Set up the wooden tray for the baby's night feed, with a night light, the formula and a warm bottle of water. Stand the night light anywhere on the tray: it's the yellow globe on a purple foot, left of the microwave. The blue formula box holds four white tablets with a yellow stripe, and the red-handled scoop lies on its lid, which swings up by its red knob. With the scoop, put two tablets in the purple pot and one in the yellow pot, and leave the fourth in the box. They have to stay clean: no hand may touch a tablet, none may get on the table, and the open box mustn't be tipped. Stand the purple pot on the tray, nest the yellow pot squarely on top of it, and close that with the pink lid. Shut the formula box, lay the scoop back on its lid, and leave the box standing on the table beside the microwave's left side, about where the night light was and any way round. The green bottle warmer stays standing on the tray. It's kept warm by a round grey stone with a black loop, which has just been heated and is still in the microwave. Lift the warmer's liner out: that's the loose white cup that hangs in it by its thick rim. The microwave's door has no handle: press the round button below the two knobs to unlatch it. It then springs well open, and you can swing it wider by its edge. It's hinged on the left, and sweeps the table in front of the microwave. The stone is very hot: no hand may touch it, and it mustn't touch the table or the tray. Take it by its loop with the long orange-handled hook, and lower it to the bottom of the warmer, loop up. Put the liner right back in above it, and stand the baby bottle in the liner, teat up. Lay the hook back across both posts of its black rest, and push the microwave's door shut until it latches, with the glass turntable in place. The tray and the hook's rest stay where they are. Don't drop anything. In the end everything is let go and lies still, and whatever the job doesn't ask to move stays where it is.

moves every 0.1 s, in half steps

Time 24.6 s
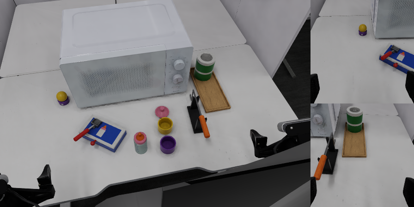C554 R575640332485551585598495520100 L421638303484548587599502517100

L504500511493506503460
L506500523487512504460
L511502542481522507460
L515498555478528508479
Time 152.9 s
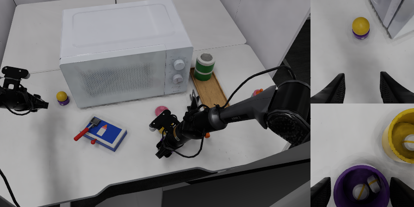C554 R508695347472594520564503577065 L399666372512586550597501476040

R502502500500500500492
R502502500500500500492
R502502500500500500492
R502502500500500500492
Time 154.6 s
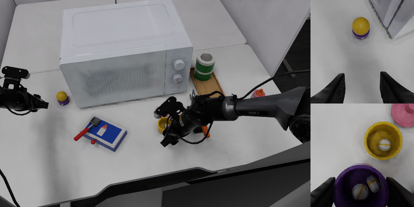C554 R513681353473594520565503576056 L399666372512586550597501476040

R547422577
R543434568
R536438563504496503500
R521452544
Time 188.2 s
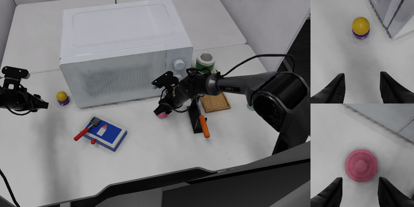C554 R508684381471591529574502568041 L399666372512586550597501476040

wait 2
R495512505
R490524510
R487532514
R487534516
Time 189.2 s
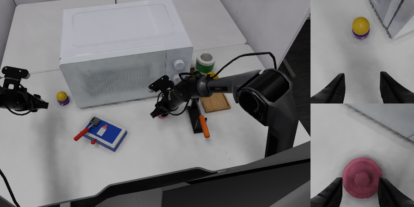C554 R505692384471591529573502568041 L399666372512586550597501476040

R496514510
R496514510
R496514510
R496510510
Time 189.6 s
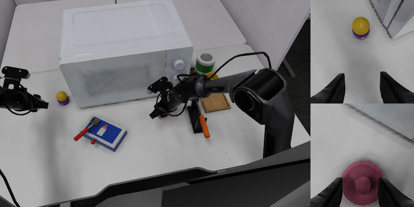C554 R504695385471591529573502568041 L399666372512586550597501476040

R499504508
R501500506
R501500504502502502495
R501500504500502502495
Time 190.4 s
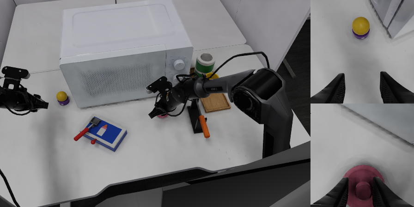C554 R503695386470591530573502568027 L399666372512586550597501476040

R506502501498500500492
R506502499498502500492
R504502499498502500492
R504502499498502500492
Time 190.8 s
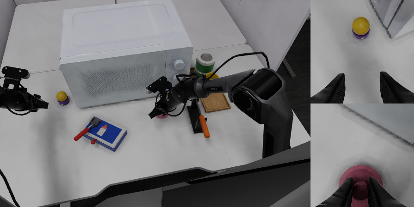C554 R503695385470591530573502568018 L399666372512586550597501476040

R506502499498502500493
R506502499498502500495
R506502499498502500506
R504502499
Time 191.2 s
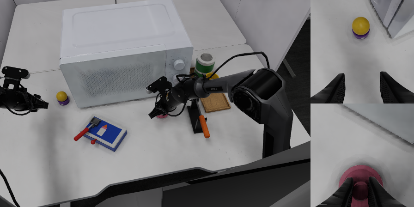C554 R503695385470591530573502568018 L399666372512586550597501476040

R504502499
R506502499
R506502499
R504502499
R504502499
R504502499
R506502499
R506502499
R504502499
R504502499
R504502499
R504502499
R504502499
R504502499
R504502499
R504502499
R504502499
R504502499
R504502499
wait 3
R502484498
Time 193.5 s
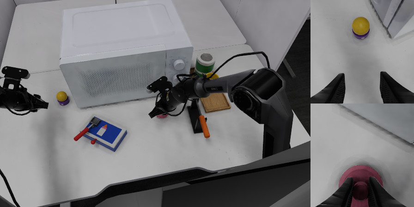C554 R503695386470591530574503568018 L399666372512586550597501476040

R502466498
R514428500
R523392506
R554384514506498503500
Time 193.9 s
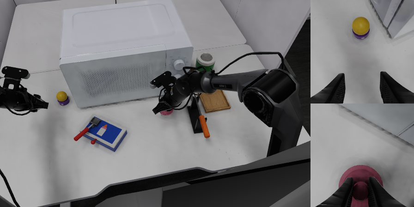C554 R508685385472592528574503567018 L399666372512586550597501476040

R580392518506496503500
R584416519506496503500
R578438516
R571450514
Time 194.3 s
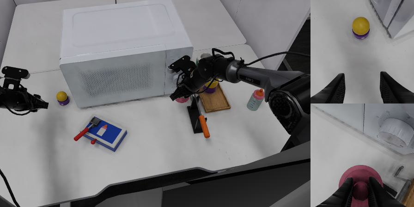C554 R521673388471591529574502567018 L399666372512586550597501476040

R547464510
R543466520
R549464533
R557456544506496501500
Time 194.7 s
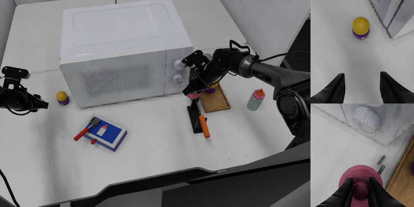C554 R533669391471592527574504567018 L399666372512586550597501476040

R540460539508496501500
R537464545508496501500
R539468555506496503500
R548470565506498503500
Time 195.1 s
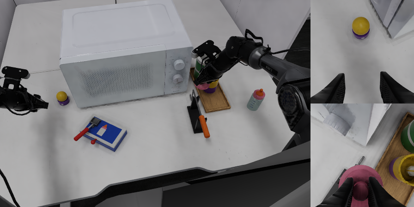C554 R540665397470591528573503568018 L399666372512586550597501476040

R534478551
R532480552
R536480561
R541478566
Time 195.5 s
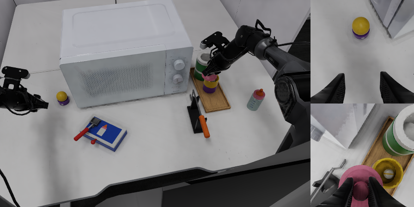C554 R548662407470591528573503568018 L399666372512586550597501476040

R533480554504496501500
R521502540
R511518530
R508524526
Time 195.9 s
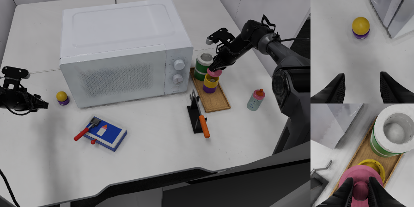C554 R553664412469591527572504569018 L399666372512586550597501476040

R505520527
R504510525508500499500
R500508522508500499500
R497506518506500499500
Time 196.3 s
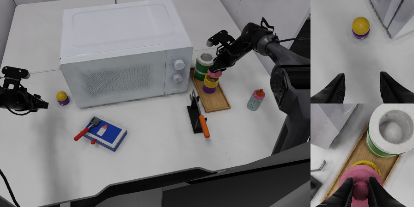C554 R554668414469591527572504569018 L399666372512586550597501476040

R496510513
R496514510
R496516510
R496514510
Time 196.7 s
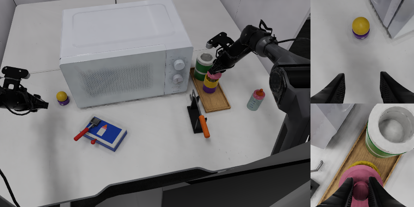C554 R554670414470591527572503569018 L399666372512586550597501476040

R494506509
R494500509
R494498509
R495498507
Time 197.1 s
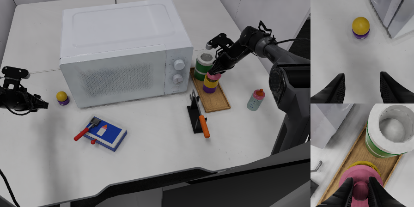C554 R554671415470591528572503569018 L399666372512586550597501476040

R495498507
R495498507
R495498505
R495498505
R495498505
R495498505
R495498505
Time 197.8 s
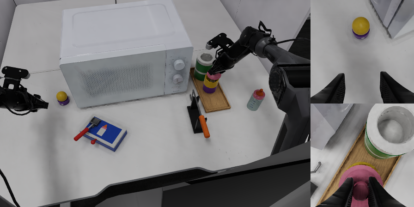C554 R554671415470591528572503569018 L399666372512586550597501476040

R495498503
R497498504
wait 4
R498504502
R498510502
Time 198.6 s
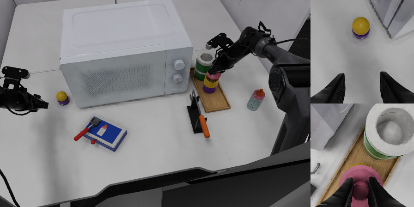C554 R554671416470591529572502569018 L399666372512586550597501476040

R498514502
R498518500
R498516498
R499516496
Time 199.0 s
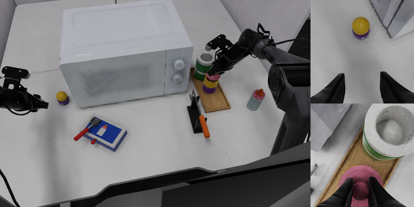C554 R554673416470591530573502569018 L399666372512586550597501476040

R499518496
R498514498
R498514498
R498516498
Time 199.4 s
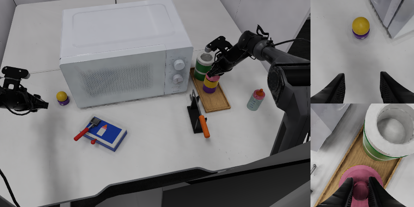C554 R554675416469590530573502569018 L399666372512586550597501476040

R499514496
R499510496
R498506498
R498504498
R498504498
R498504498
R498504498
R498504498
R498504498
R498504498
R500504498
R501504496
R501502496
R501504496
R500500500
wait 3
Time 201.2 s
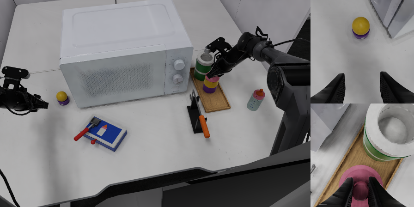C554 R554676416469590530573502569018 L399666372512586550597501476040

R500500500500500500523
R500500500500500500523
R500500500500500500512
hold
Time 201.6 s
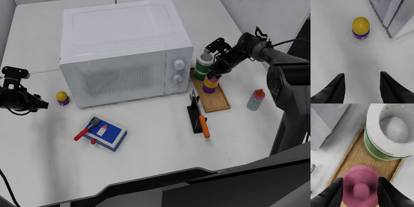C554 R554677416469591529572502569039 L399666372512586550597501476040

hold
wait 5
R505486495 L500506510504504499526
R510474492 L500514522506510499526
R516450478 L499526540509520497513
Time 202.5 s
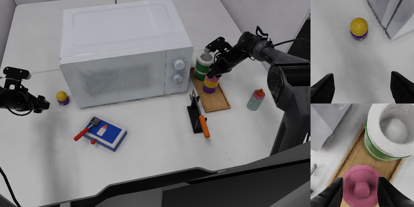C554 R554676416469590530572502569039 L399667373514585550596500474065

R520430467 L497532554513526496500
R522434465 L495528552513524498500
R513446449502504500500 L497528550513524496500
R503458434502506502500 L499530553513526496500
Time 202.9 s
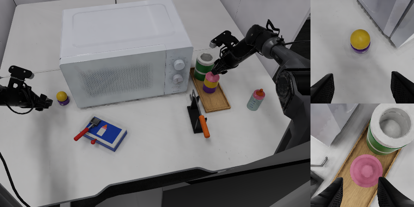C554 R556664409469590531572501569039 L398674382522582553592501460065

R498468429502508502500 L501528551511526496500
R490472427503508505500 L508534548509522495500
R484476426505508505500 L514538545507518495500
R480480428507508505500 L517540544507514495500
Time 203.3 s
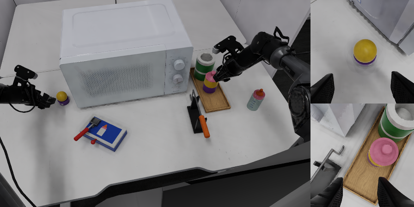C554 R554659396468589533575502566039 L398680390529579554587502450065

R478480427507508505500 L519532534505510497500
R478478425507510505500 L522524526502506498500
R480480428507510505500 L519516521
R483482436508508503500 L511508516
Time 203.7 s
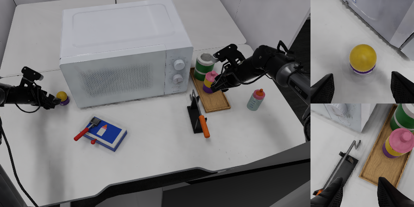C554 R550656384467586538578502563039 L401685393533578553585500447065

R487486447506508503500 L506502511
R489488456504506503500 L505498509
R492492464504506503500 L503496507
R495494473 L503498505
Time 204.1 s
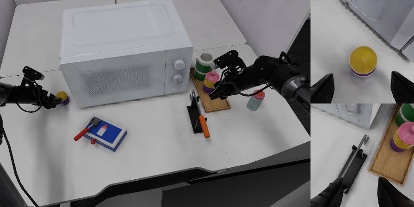C554 R548654376467585540580502560039 L401685394532578553585501447065

R498494479 L503498505
R499494484504502501500 L503498505
R497496483 L503498505
R497496483 L504500503
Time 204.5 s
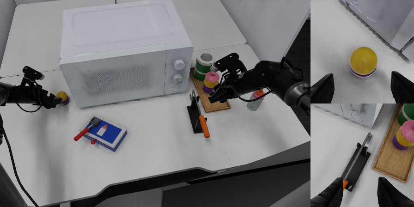C554 R547653373467585542580502560039 L401685394532578554585501447065

R497496483502504500500 L504500503
R498496486
R501498492
hold
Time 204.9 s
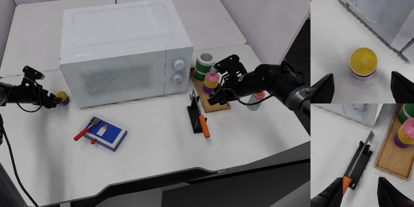C554 R547653371467584542581502558039 L401685394532578554585501447065

hold
hold
hold
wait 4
L503510507
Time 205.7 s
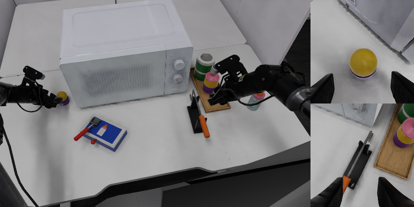C554 R547653371467584543581502558039 L401685395532578554585501447065

L508518514
L513526520
L512524524
L512522522
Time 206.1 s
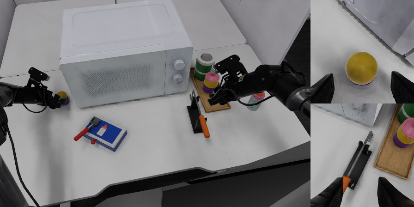C554 R547653371467584543581502558039 L403690397533578553585501447065

L509516520
L505512515
L504510515502500498500
L504510513
